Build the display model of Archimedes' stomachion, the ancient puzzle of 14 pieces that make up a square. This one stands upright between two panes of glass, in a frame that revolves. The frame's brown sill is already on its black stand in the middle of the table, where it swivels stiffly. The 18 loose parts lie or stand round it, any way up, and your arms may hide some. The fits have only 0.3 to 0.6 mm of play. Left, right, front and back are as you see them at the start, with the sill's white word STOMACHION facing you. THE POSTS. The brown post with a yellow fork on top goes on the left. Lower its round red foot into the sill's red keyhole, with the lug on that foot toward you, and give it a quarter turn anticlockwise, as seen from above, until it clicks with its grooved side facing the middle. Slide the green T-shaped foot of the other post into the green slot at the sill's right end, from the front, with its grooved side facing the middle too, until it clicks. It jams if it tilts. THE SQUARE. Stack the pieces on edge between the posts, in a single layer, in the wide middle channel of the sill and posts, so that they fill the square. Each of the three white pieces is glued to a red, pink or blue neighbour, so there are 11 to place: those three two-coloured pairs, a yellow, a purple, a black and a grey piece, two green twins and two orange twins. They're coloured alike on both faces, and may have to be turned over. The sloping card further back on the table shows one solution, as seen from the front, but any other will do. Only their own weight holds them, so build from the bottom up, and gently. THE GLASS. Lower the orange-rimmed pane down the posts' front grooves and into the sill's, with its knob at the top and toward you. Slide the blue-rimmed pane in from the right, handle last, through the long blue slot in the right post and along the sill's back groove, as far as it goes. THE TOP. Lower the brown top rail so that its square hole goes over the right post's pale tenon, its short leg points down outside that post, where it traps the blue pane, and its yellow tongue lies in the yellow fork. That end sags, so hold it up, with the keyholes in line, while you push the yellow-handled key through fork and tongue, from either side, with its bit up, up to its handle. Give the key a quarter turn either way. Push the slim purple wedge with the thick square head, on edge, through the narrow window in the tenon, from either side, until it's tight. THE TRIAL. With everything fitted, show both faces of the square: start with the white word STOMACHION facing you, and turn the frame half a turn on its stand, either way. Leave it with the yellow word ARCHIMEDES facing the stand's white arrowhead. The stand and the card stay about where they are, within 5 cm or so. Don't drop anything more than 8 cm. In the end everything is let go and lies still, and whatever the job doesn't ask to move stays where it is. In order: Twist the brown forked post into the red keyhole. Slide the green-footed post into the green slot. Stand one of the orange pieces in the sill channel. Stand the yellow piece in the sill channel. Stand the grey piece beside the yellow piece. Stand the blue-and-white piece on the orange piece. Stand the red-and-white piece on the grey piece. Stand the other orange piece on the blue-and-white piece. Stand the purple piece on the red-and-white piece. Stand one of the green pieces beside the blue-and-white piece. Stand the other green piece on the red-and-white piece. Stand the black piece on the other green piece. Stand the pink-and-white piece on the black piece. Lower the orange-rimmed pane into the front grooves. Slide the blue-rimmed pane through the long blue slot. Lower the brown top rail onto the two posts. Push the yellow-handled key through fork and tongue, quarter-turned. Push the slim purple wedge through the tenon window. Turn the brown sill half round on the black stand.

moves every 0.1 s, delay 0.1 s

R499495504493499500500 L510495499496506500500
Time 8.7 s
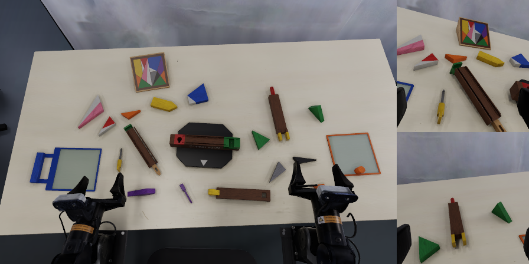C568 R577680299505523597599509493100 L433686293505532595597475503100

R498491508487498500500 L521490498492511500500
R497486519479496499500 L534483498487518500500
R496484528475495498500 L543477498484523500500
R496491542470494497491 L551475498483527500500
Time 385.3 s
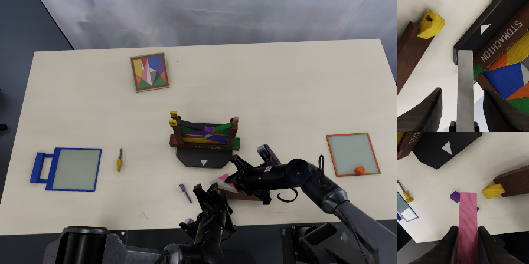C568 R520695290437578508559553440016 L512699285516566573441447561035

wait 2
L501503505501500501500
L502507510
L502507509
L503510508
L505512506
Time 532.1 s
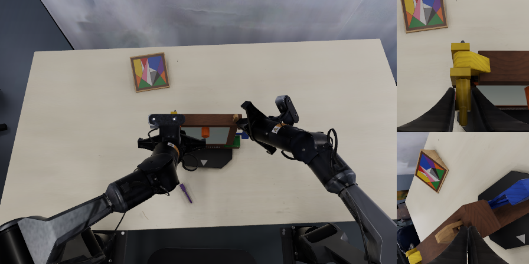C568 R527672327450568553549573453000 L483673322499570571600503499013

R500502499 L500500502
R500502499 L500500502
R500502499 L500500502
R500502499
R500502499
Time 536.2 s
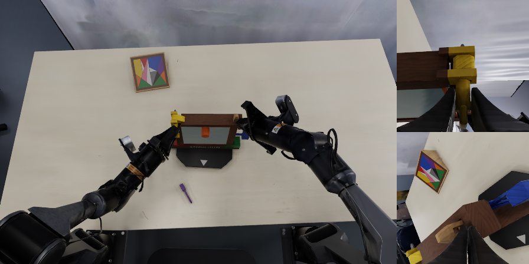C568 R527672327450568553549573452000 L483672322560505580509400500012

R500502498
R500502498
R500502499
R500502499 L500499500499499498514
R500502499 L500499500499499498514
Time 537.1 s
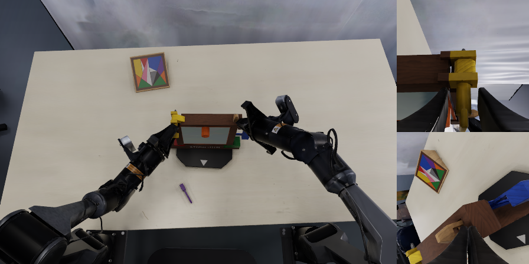C568 R527672327450568553549573452000 L482672323559505581507400501025

R500502499 L501499498
R500494500 L496499493501501501500
R500485501501500500500 L492500488501502502500
R502482497504497498500 L490504485500502503500
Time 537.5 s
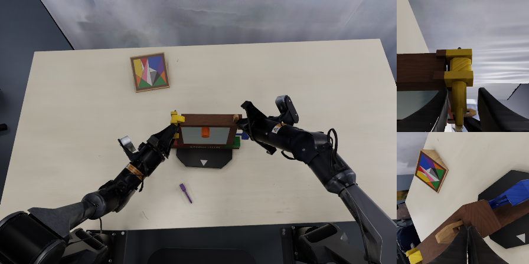C568 R527672326450569552549572451000 L482671322559504581506400500025

R504479494508494496500 L490507484498502504500
R507479488512489493500 L492509486497502504500
R509478484516486491500 L494510488497501504500
R512478480521482488500 L495512490496501504500
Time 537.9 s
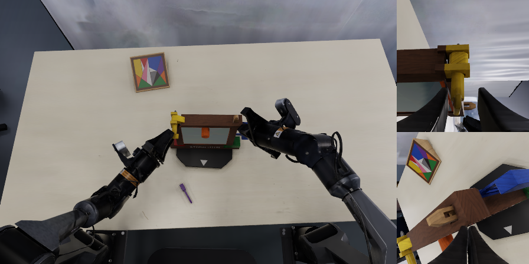C568 R528672321450572548558569457000 L480671318560505580508400501025

R513479477524479487500 L495512490496501504500
R513483475526477485500 L496515488495501505500
R513486473527475483500 L496517487495501506500
R511489473528475484500 L497526486491502510500
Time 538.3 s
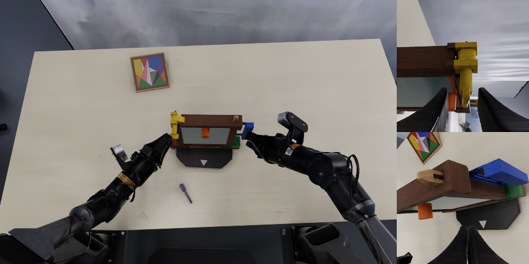C568 R533672311449571548576564486000 L478673315560510580511401504025

R510490474528476484500 L498533485488502513500
R508491478526478486500 L501544486483502518500
R506491482524481488500 L505552486479503522500
R505490488521485491500 L506557486476504526500
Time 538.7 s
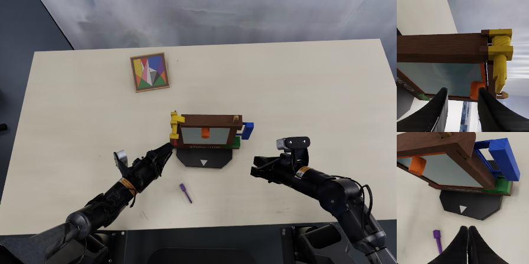C568 R537676300448570549585548522000 L479683311559528575524404517025

R503489492518488493500 L508556484474504528500
R501485499514493497500 L507554478473505529500
R500482504511497500500 L505554473472506530500
R499480507509500502500 L501548466472507531500
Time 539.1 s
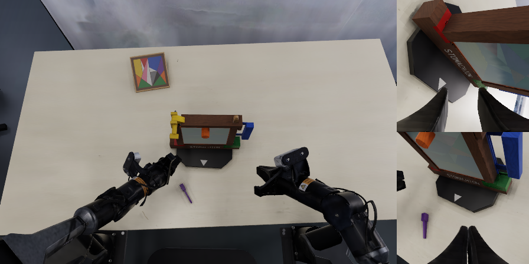C568 R538678295447569549584537540000 L482698306550563559550423540025

R499480508508501503500 L498542461472508532500
R499480508508502503500 L497533458472508531500
R499480508508502503500 L496526455473509531500
R499482508507502503500 L501516460475509529500
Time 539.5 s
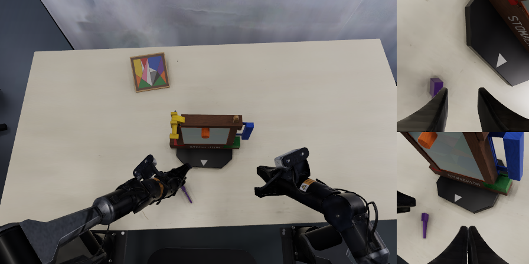C568 R538677295446568550584536541000 L484710294530590532573457553025

R500486507505502502500 L505510465478509527500
R500491505503501502500 L512505475482508522500
R500495502 L516502482485507518500
L509503489491504512500
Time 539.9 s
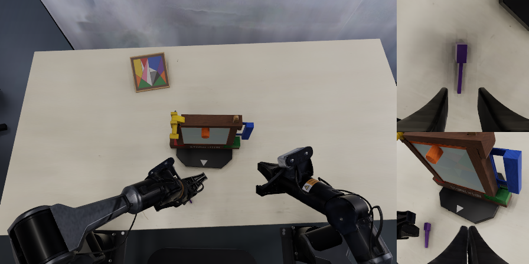C568 R538673297445564554583536542000 L489712285508599508585489552025

L501503493495502508500
L495505495497501505500
L495505497498500504500
L495504498498500503500
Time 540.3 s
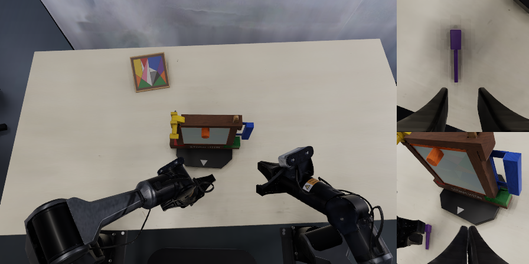C568 R538673297445563555583536542000 L492711283503600503587496550025

L495504499498500503500
L496503499
L498502499
hold
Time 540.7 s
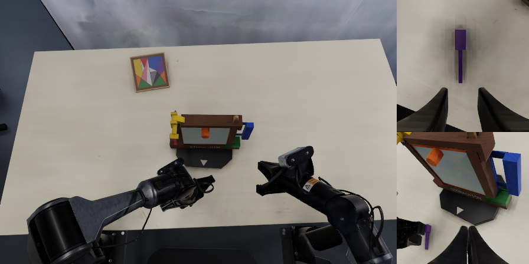C568 R538673297445563555583536542000 L491712283501600502587499550025

hold
hold
L501509500
L501518500501499500500
L501524500
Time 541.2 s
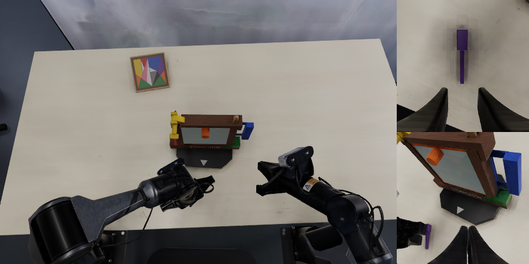C568 R538673297445563554583536542000 L491713283500600501587500550025

L500524501
L500521500
L500517500
L500512500
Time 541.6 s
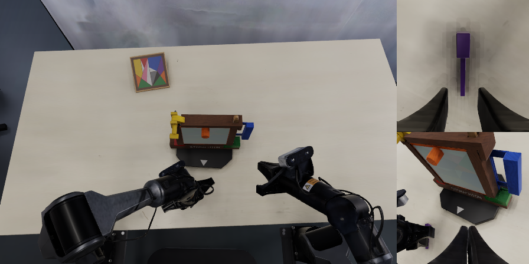C568 R538673297445563554583536542000 L491720283499600501587500550025

L499510500
L499510499
L499511499
L499512499
